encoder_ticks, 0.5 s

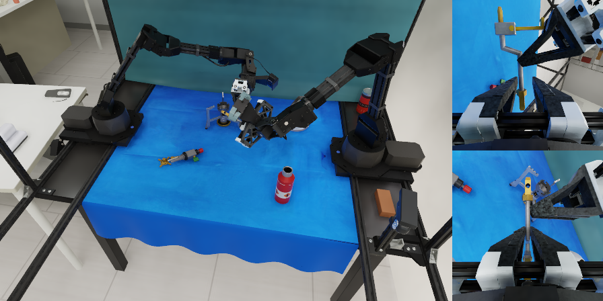R joints 30 9 25 -70 67 78, -40 -47 159, 66 55 -50, 74 -38 56, 7. L joints 16 39 -26 -50 98 20, -15 -25 172, -80 4 -60, -60 1 80, 21. Camera -819 -128 792, 70 13 -70, 17 -99 -1
2390,2150,2331,1254,2814,2933,7,2227,2492,1749,1483,3157,2281,21

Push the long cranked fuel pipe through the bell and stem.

2390,2150,2331,1255,2814,2933,0,2268,2507,1676,1485,3213,2256,22
